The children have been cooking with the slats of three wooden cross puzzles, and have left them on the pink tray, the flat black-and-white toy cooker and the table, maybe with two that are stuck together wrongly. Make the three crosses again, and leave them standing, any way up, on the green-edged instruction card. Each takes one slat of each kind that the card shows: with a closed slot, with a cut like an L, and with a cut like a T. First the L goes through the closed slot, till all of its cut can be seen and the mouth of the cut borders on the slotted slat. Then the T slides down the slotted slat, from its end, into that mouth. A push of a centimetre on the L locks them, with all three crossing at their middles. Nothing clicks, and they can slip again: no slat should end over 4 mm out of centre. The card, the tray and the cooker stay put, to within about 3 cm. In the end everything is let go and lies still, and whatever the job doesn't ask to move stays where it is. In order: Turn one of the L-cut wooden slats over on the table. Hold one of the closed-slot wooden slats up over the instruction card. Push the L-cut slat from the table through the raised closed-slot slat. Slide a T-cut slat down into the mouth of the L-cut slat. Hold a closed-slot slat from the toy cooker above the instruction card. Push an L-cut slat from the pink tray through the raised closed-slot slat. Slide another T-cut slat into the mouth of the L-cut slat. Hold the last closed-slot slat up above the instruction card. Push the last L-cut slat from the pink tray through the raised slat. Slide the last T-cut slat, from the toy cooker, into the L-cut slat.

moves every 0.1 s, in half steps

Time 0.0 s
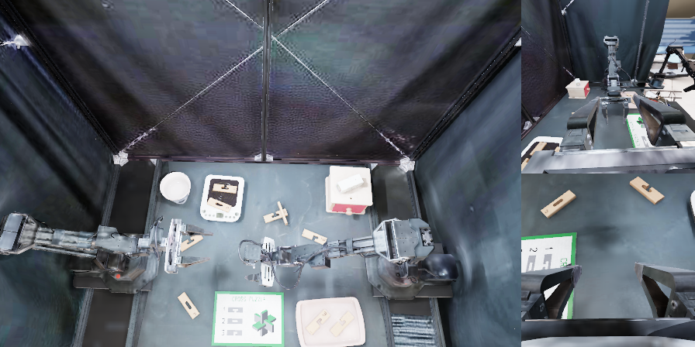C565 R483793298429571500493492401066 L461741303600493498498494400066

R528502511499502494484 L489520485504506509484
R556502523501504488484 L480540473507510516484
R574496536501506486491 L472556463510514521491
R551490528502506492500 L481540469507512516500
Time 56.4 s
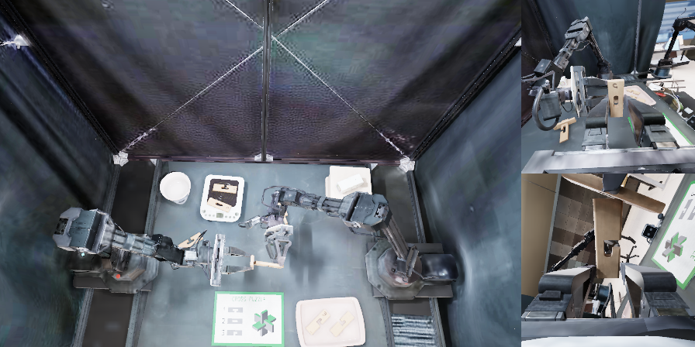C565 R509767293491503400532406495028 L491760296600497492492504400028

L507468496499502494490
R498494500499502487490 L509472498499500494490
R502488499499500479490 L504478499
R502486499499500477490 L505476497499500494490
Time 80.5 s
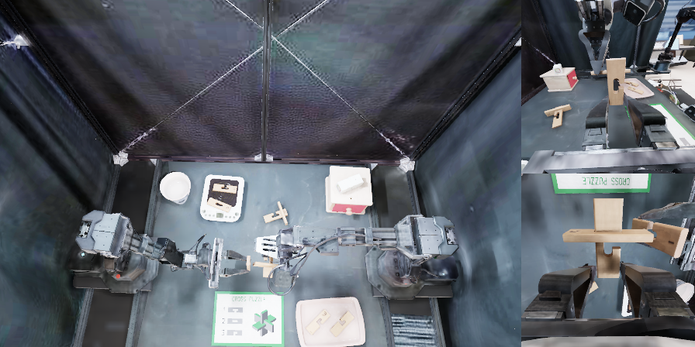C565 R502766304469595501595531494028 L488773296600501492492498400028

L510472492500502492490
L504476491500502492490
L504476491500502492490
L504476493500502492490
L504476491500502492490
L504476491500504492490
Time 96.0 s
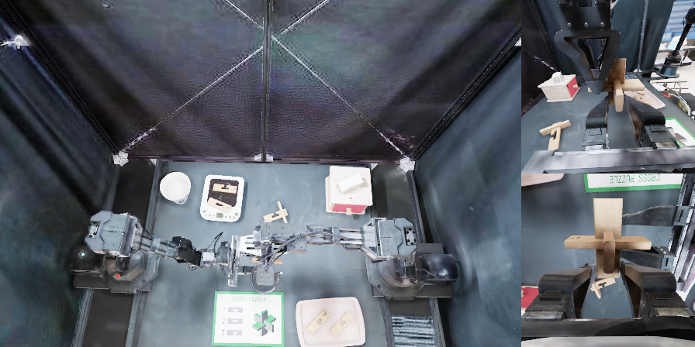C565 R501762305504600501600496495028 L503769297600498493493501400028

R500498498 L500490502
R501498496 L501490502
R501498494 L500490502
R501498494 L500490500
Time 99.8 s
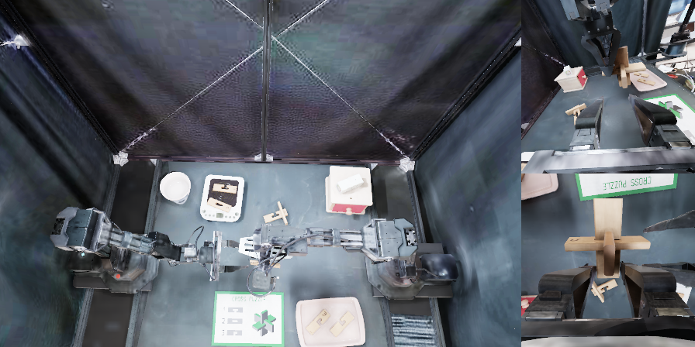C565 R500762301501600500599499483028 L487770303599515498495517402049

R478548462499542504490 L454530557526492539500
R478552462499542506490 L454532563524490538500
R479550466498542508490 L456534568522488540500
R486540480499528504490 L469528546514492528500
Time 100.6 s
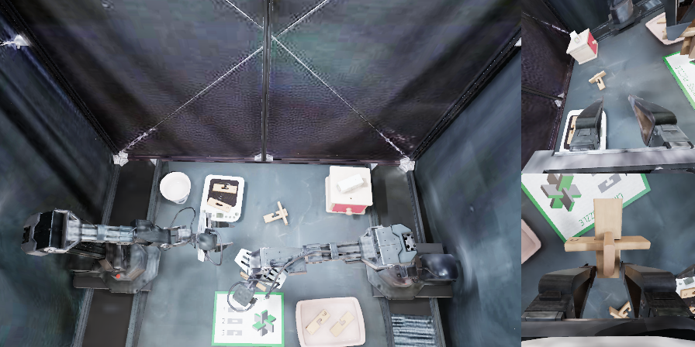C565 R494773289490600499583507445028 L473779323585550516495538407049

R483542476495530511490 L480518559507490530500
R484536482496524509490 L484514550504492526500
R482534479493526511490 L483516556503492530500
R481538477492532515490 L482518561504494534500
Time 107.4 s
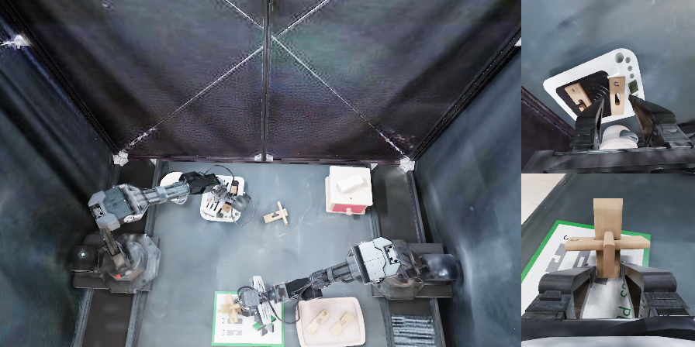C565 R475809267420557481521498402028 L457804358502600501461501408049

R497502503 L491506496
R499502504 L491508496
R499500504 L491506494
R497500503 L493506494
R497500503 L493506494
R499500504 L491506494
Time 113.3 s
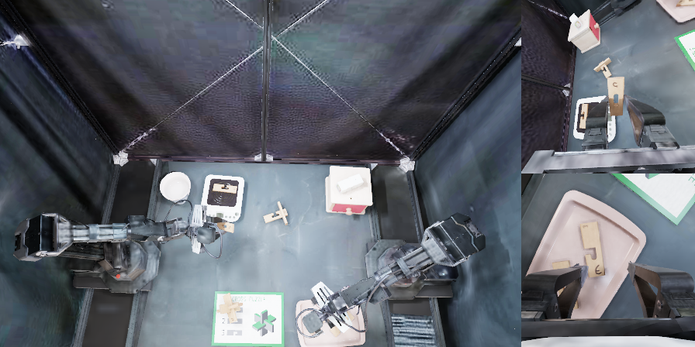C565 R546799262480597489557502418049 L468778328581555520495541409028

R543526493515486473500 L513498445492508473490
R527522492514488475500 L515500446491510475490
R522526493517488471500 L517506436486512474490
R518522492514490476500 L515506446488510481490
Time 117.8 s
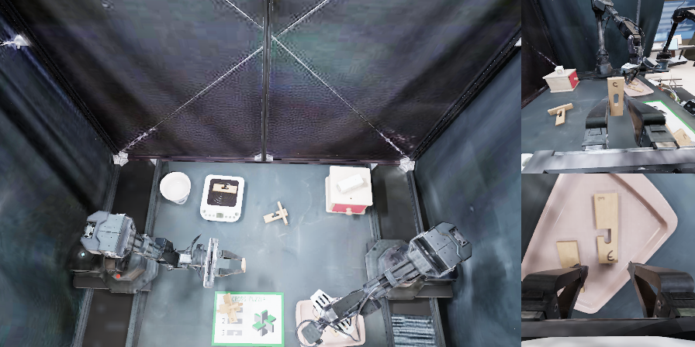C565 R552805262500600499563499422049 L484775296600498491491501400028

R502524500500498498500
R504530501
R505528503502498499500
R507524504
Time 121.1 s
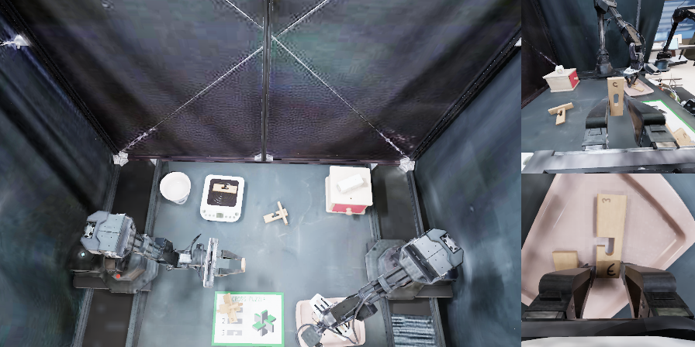C565 R552812260500600500565499424028 L483775296600498491491501400028

R501452513
R491428514492512498490
R480418514480520497490
R472426522476528490490
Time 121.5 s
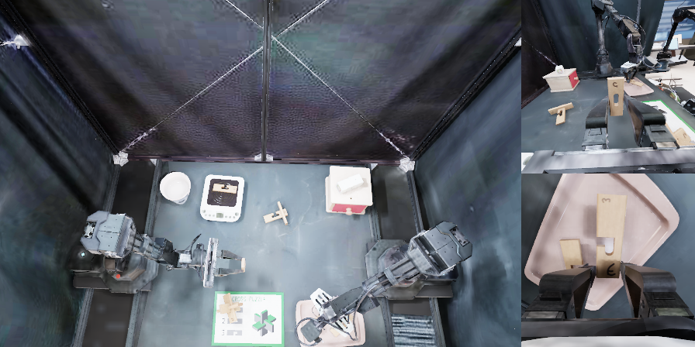C565 R552802262504600495560493421028 L483775296600498491491501400028

R467436525473532485490
R463442526471534485490
R461442528468534486490
R458446531466532486490
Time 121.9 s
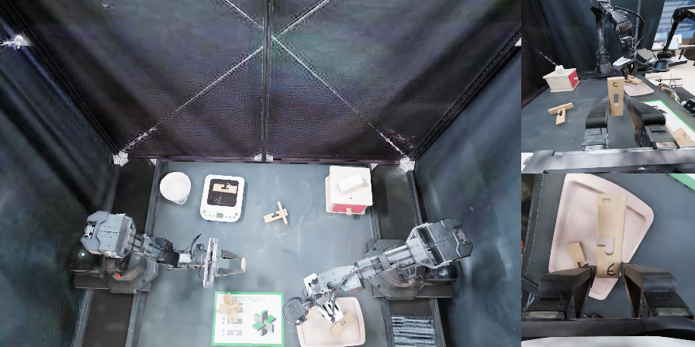C565 R546793266512597476543474413028 L483775296600498491491501400028

R453446532464530487490
R453450536463528489490
R450452538463528491490
R448454539461526493490
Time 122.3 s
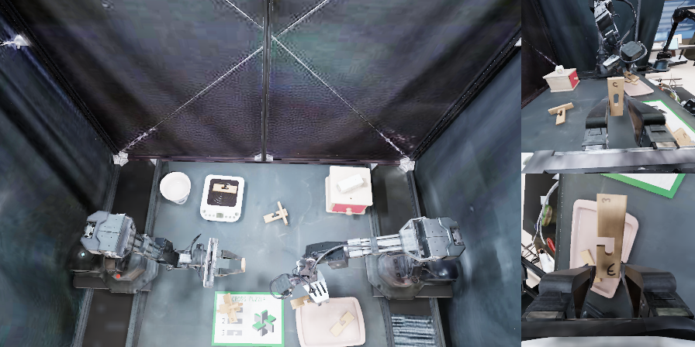C565 R539785272512588455525453415028 L483775296600498491491501400028

R445456541458522494490
R445456543455520498490
R445456543455518500490
R445456543454516504490
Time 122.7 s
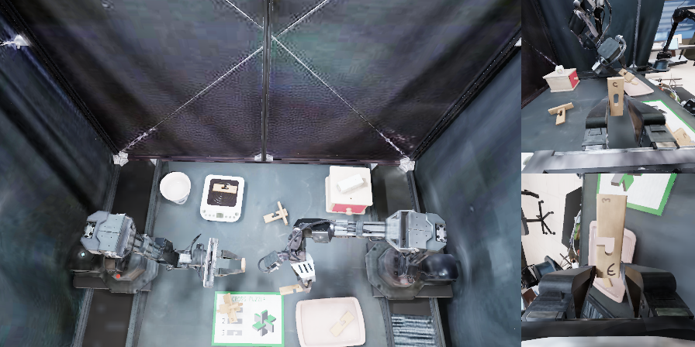C565 R530779279508574433515432428028 L483775296600498491491501400028

R443456540454514506490
R446460539455512510490
R448460539454510512490
R449462535454506514490
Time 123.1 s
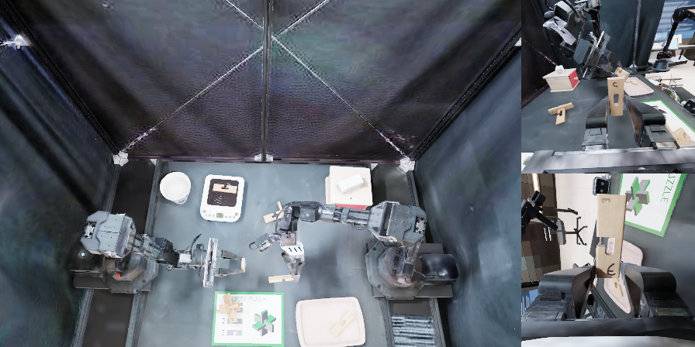C565 R521774285501553415513416447028 L483775296600498491491501400028

R453464534456506514490
R468472523469504511490
R471474520470502514490
R471474518470502516490
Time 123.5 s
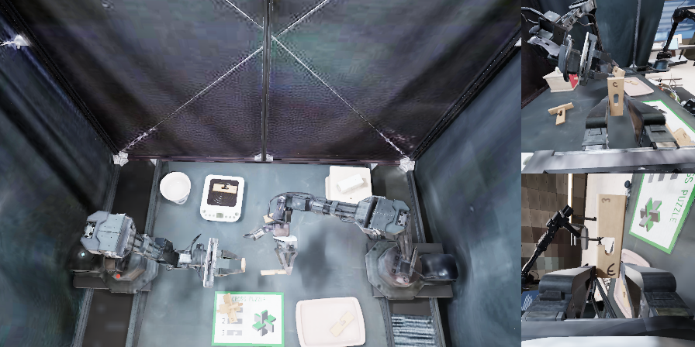C565 R516772288497535406516408465028 L483775296600498491491501400028

R475474519472502516490
R479476522472502514490
R479478518474502514490
R482478516474502514490
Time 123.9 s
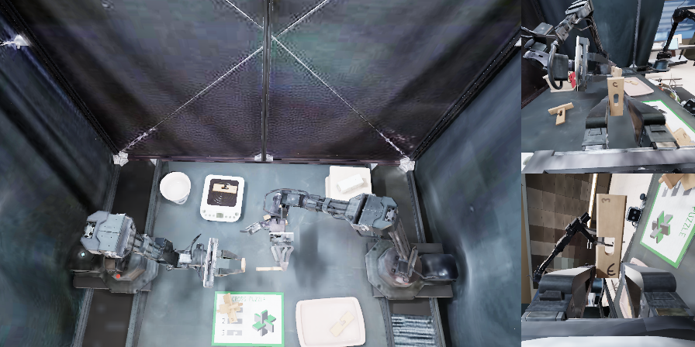C565 R512770290495520402521404479028 L483775296600498491491501400028

R484478515478502513490
R485478513476500515490
R482478514471500518490
R485480513471500518490
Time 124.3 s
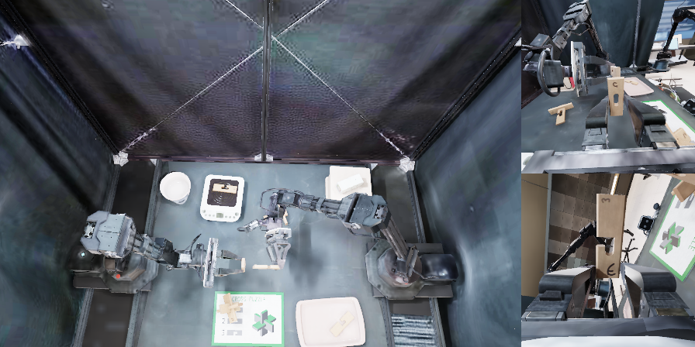C565 R510770291495505400527404493028 L483775296600498491491501400028

R489482512483502512490
R495482511492502508490
R496482509496502507490
R498484510496502507490
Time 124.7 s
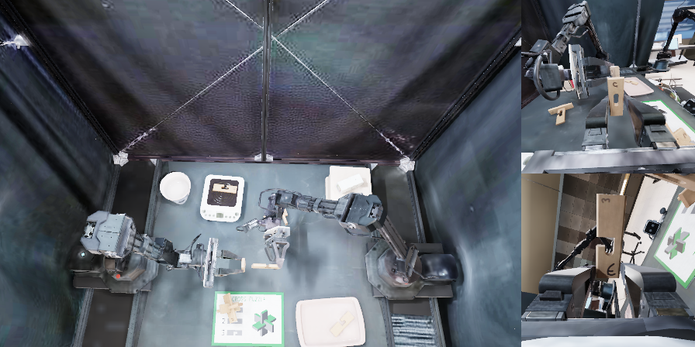C565 R509769291495500400528404498028 L483775296600498491491501400028

R498484510498502508490
R498484508498502508490
R498484508499502506490
R500484508499502506490
R498484508499502506490
R498484508499502506490
R500484508499502506490
R498484508499502506490
R498484508499502506490
R498484508499502506490
R498484508499502506490
R500484508499502506490
R500486508499502506490
R501488506
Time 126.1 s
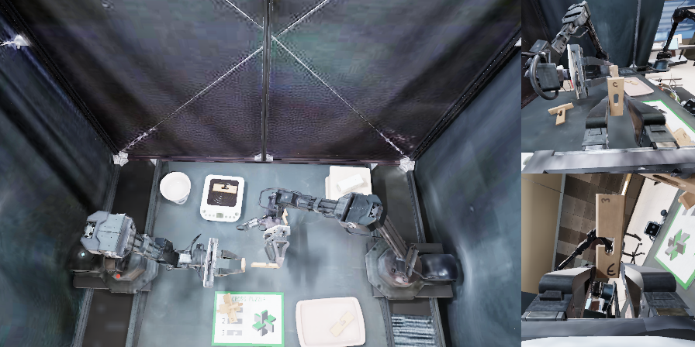C565 R509769292494499400529404499028 L483775296600498491491501400028

R499488504
R499488504
R501490504
R501490504
R501490504
R499490504
R499490504
R500490502
R501490502
R501490502
R501490502 L510474494498500491490
R500490500 L519448488496502483490
R500490500 L525446489498502483490
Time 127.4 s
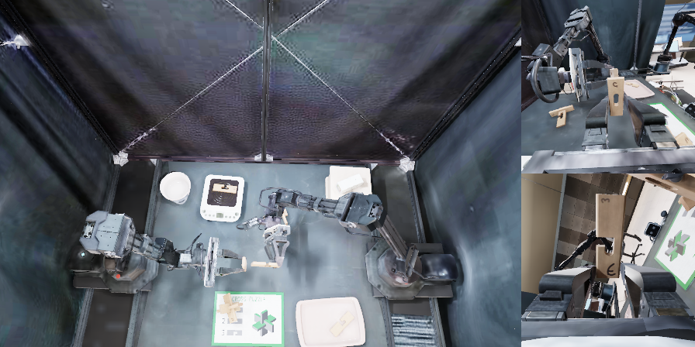C565 R509768292494499400530405499028 L485772296600495492492501400028

R500492500 L525454489499502487490
R500492500 L517470490499502494490
R500492500 L511480490
R502494500 L506486491
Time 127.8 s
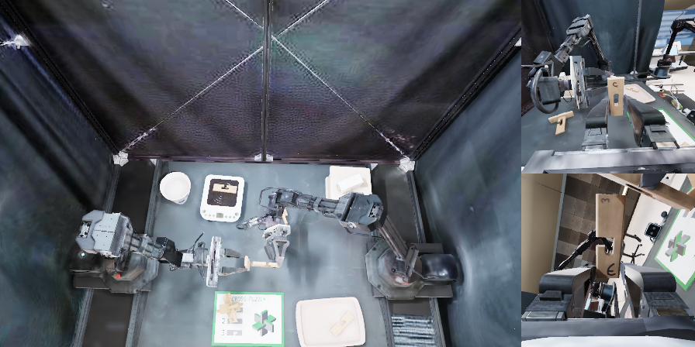C565 R509768292494499400530405499028 L487769296599492492492501400028

R502494500 L506486491
R502496500 L504486491
R502496500 L504486491
R502496500 L504486491
L504486491
L504486491
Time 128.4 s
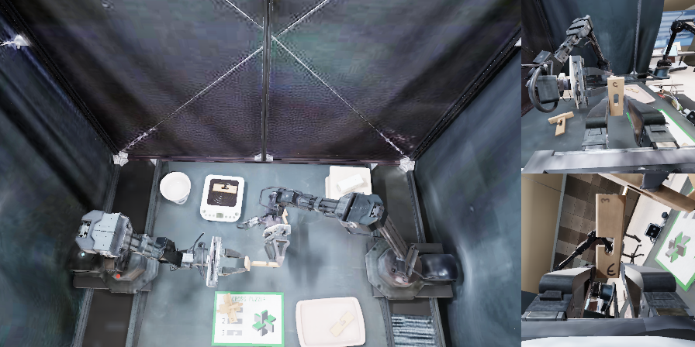C565 R509767293494499400531405499028 L487768296599492492492501400028

L504490493
L503494495
L502496499
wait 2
L504494499
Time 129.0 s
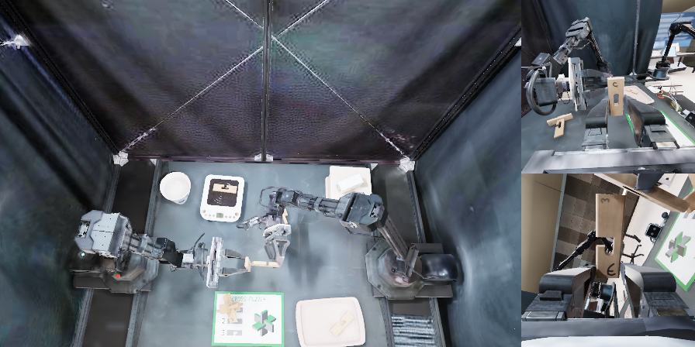C565 R509767293494499400531405499028 L487767295599491491491501400028

R500500500 L506488499
R498500500 L508486500
L510486500
L508486500
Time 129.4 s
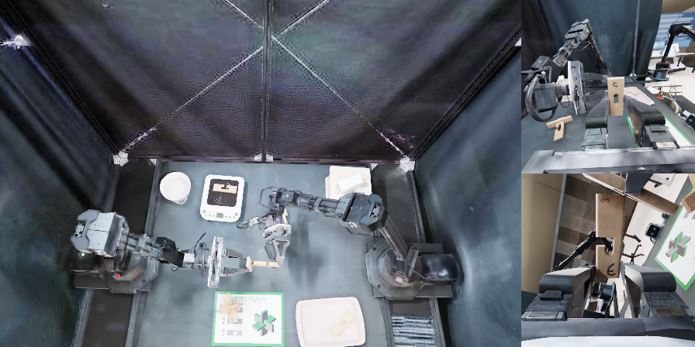C565 R509767293494499400531405499028 L489765295599491491491501400028

L508484502
L506482501
L508480502
L508478502499498498490
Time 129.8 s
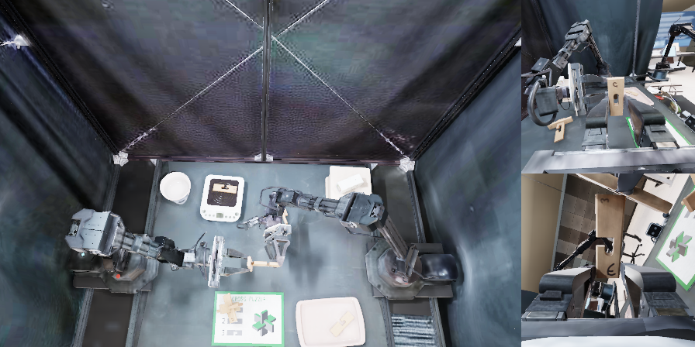C565 R509767293494499400531405499028 L489763295599492491491501400028

L508476502
L506480501
L504482501
L504484501
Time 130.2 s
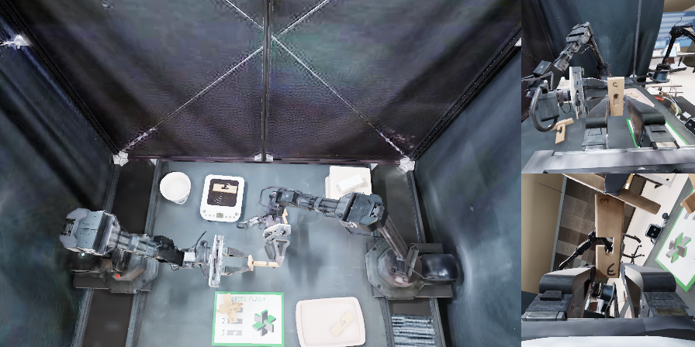C565 R509767293493499400531405499028 L490761295599492492492500400028

R500500500 L506478499
R502498500501500496490 L506474501
R502494500501500488490 L506476499
R502490500501500480490 L506478499
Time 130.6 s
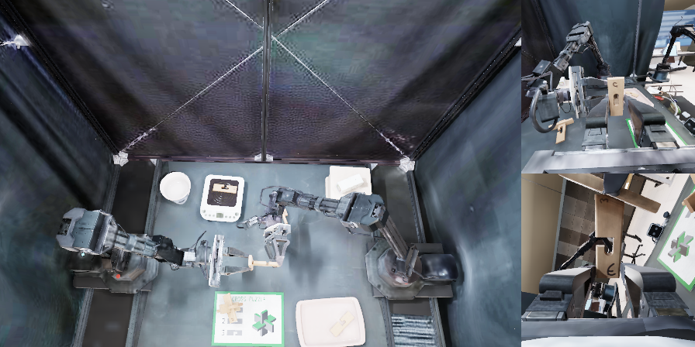C565 R509766293494499400528404499028 L490760295599494492492500400028

R502490500501500478490 L506478501499500494490
R500490500502500476490 L506480501499500494490
R500488502502500476490 L506482501499500494490
R500492500501500480490 L506484499
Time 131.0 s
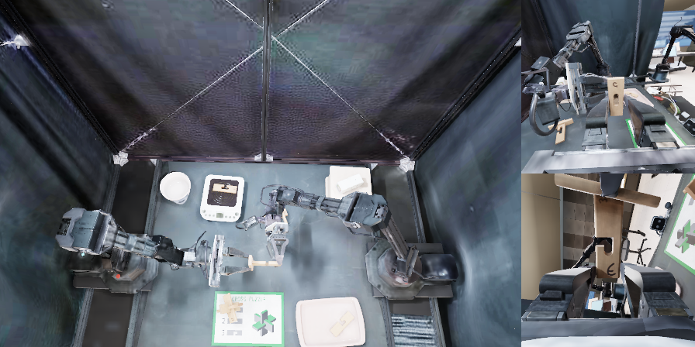C565 R509763293494500400515401499027 L490760295599493491491500400028

R498490501500500482490 L508488502
R498490501501500480490 L512492501
R498488501501500480490 L514496501
R496488499501500480490 L516500500
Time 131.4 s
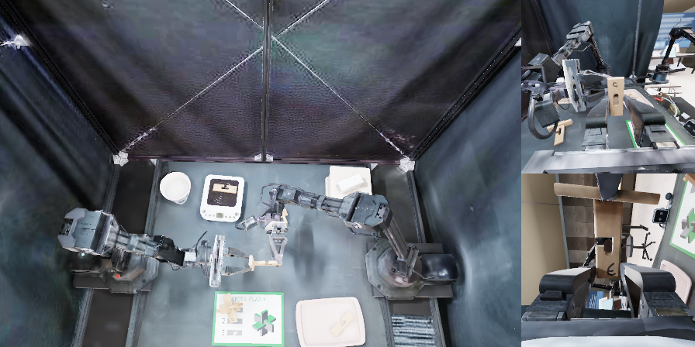C565 R509761293495501400502400499027 L491760295599492491491499400028

R494492501499502485490 L516502502
R494496501499502494490 L518498500
R492496500 L522500501
R492496500 L524498502
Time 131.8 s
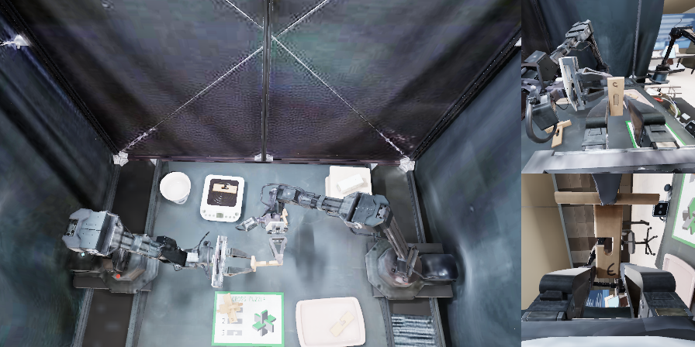C565 R510761293497502400496400498027 L492761295599492491491499400028

R490496500 L526496502
R500500500500500500490 L500500500500500500490
R500500500 L500500500
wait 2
R494496501 L507498506
R488496499499504504490 L513496507500498498490
R484494500499508504490 L517496508
R480492499499508506490 L521496509501496496490
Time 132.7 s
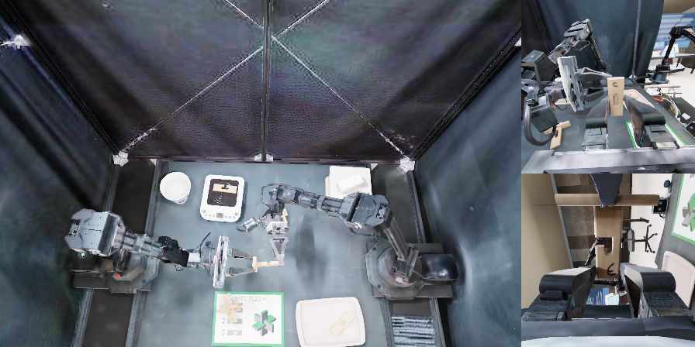C565 R511761293498502400495400498027 L493762294599492491490499400028

R480492499499508506490 L525496506
R500500500500500500490 L500500500500500500490
R500500500 L500500500
hold
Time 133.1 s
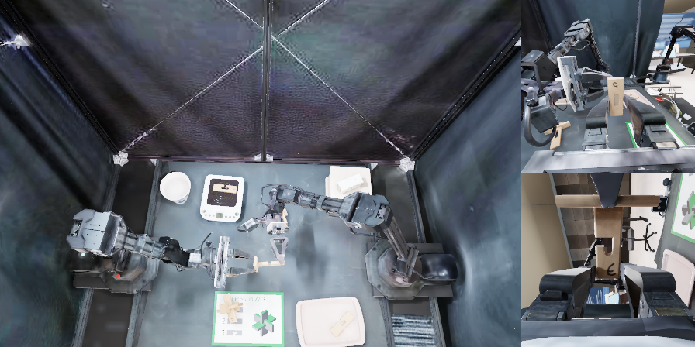C565 R511761293499503400494400497027 L494762294599492491491499400028

hold
hold
R497498495500510502490 L500500502
R496500489500518500490 L498500501
R497500487500522500490
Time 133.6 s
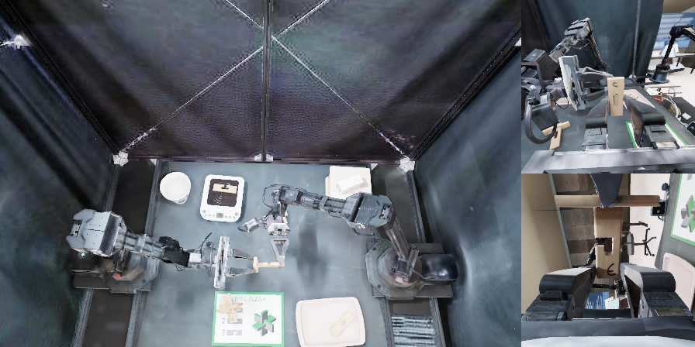C565 R511761291493503400494400497027 L494762294599492490490500400028

R496500489500520502490 L499500504
R499500494500512502490 L503498503
L507500504
L514498503
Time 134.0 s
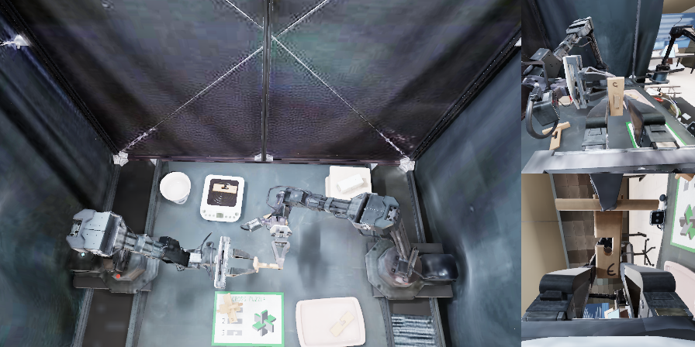C565 R510761290486504401494400497027 L494762294599492490490500400028

L518498502
R504502501 L520500503
R503502503 L514502503
R503502503 L514502503
